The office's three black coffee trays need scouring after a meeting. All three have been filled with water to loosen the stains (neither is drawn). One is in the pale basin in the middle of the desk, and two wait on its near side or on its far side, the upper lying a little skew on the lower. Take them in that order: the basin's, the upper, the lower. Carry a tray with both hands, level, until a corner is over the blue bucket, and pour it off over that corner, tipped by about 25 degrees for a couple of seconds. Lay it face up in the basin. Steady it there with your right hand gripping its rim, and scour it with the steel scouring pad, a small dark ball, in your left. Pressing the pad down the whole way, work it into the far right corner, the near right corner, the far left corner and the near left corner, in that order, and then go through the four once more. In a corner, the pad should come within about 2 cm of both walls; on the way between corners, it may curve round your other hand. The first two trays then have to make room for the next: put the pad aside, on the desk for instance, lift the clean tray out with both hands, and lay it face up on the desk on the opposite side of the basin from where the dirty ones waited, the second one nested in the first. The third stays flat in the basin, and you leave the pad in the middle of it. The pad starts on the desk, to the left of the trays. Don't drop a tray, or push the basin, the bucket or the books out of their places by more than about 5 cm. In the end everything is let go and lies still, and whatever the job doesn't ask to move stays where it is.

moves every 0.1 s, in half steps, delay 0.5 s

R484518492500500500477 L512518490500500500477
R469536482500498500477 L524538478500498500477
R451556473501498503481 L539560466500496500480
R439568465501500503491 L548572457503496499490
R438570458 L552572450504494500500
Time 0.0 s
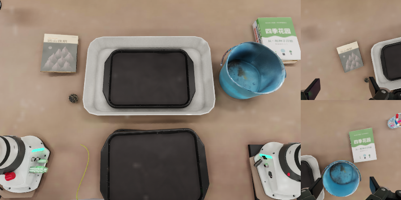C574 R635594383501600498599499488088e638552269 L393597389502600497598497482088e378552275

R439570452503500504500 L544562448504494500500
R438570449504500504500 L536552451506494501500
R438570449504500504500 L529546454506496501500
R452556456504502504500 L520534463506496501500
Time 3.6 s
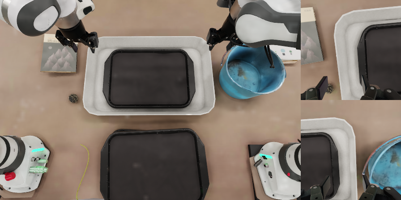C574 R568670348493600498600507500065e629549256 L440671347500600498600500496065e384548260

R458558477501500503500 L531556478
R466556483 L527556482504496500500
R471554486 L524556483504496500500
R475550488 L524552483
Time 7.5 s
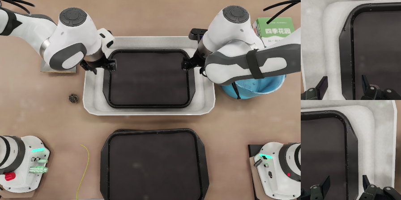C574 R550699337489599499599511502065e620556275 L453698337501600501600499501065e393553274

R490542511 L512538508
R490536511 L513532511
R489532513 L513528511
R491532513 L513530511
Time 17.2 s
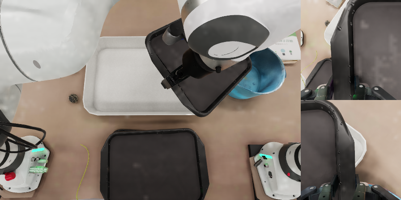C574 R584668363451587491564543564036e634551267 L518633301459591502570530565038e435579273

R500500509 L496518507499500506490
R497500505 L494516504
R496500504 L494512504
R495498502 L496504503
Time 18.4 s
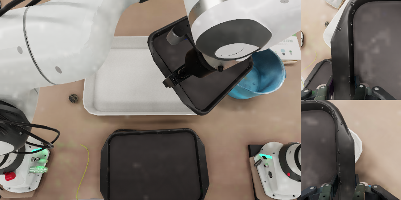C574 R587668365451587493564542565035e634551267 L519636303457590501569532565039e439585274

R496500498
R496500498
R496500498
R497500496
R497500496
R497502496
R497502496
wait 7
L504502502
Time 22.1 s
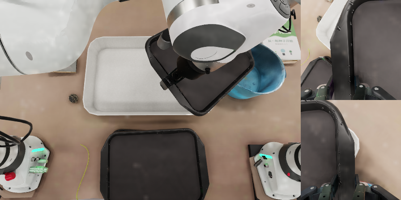C574 R587669365457590492567537565035e634551268 L518643303466594500572526564038e427572275

R471510495499506470490 L450586511501504471490
R476506495499504479490 L460560509501504480490
R473506491499506479490 L457556510500506482490
R474506489497508479490 L455558514501508480490
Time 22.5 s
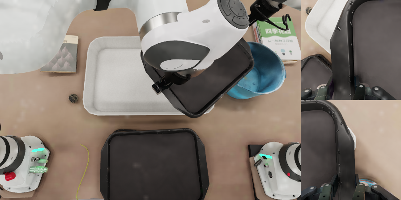C574 R586671365469595492571529565035e632552268 L514653303477597500575517564038e417563273

R480504490498508481490 L465546512499506484490
R472504484496512485490 L448532519499510488490
R466500479496516489490 L436518526499516493490
R470498480497516492490 L440508526500516496490
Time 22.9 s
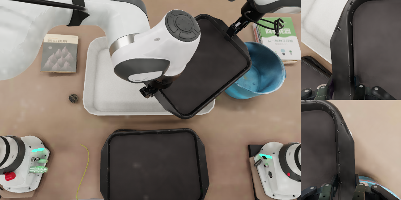C574 R584673365481598493575519563035e631552269 L508665304491600501578507563038e408557270

R465496476498520495490 L432500533499518497490
R465496472497522496490 L429494536500520500490
R465496472499522497490 L430492537500522500490
R463496466499524497490 L427490540500524500490
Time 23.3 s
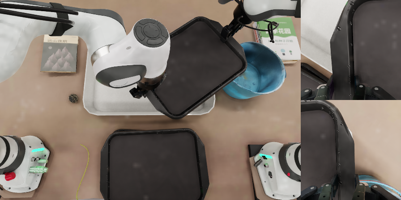C574 R580674363489599494580513559035e629552270 L501673307499600501581500559039e402554267

R463496462499526497490 L426490541500526500490
R467498459501524498490 L432490538499524502490
R467498455501526498490 L433490541499526502490
R468496448501528498490 L434488543499528502490
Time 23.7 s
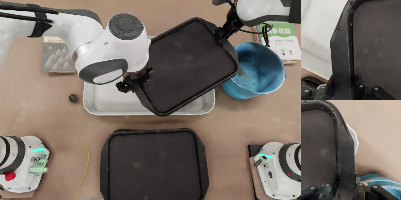C574 R574674361490599493586512550035e628552270 L490675312501600501586499550039e397552264

R472496448501528498490 L443488539499528502490
R468498442501530498490 L443490543500530500490
R466502438501532498490 L442494545500532500490
R471504441501530498490 L450496542499530502490
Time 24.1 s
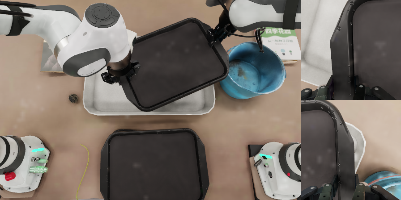C574 R567674357489599494591512540034e627552269 L478675319501600501592498540039e392550261

R469518440501530498490 L454510544499530502490
R469534440501530498490 L460524545499530502490
R477536446501526498490 L470526539499526502490
R485554454501522498490 L480546535499522502490
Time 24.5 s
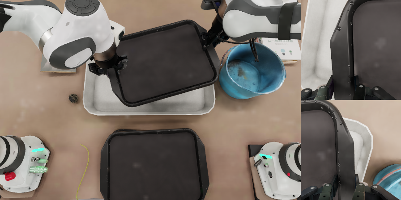C574 R561675352489599496596512527034e626552267 L467675326501600501596498527039e389549259

R491572464501520498490 L489564535500520500490
R498564477499514497490 L501556530501516503490
R504574484499510497490 L505566525501512503490
R506580492499508497490 L509572522501510503490
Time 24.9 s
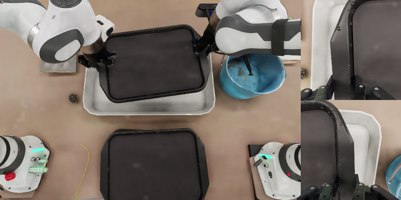C574 R553677345488599497598512513034e625552265 L457678333501600500599498513039e387549259

R509586495499506497490 L513578520501508503490
R509586495 L513580518498506504490
R512566499 L515558514
R513558502 L518552513
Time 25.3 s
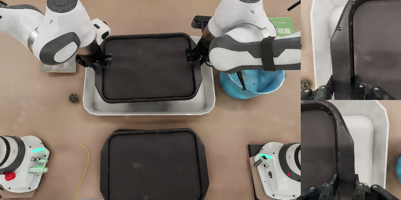C574 R550685339488599498599512505034e623552266 L452686335502600500600498505038e388550264

R516550504 L520544514
R517542506 L522538515
R517540506 L522536515
R517538506 L522532515
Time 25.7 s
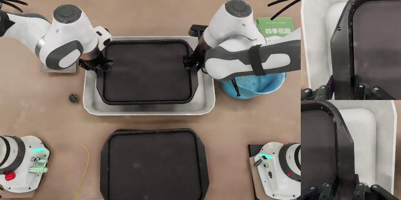C574 R549696338487599498599513502034e620555273 L451696336503600500600497502038e391552271

R517534506 L522530515
R517530506 L522526515
R517528506 L522526515
R519528507 L522524515
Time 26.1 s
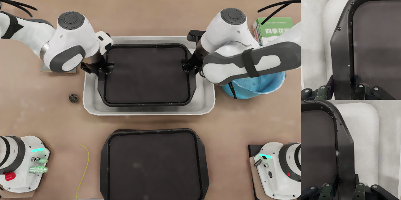C574 R548702338487599497599513502034e619558278 L451702336502600500600498502038e394554276

R519528507 L522526515
R519524507 L522520515
R519518507 L522516515
R519512507 L522510515
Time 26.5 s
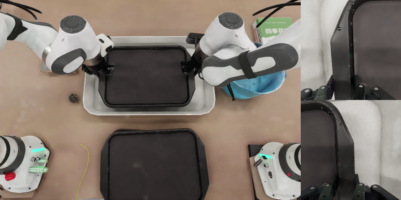C574 R548706338487599498599513502034e617559281 L451706336503600500600497502038e395556279

R519510507 L521508517
R519508507 L521506517
R517508506 L522506515
R514508503 L519506512
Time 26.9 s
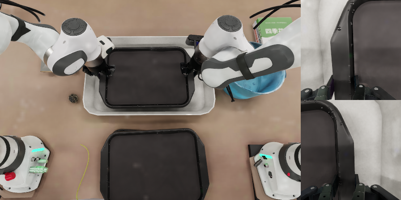C574 R548709338487599498599513502034e617560282 L451709336503600500600497502038e396557281

R508506497 L513504506
R502504492 L506502501
R497500492
R495496493 L499498497
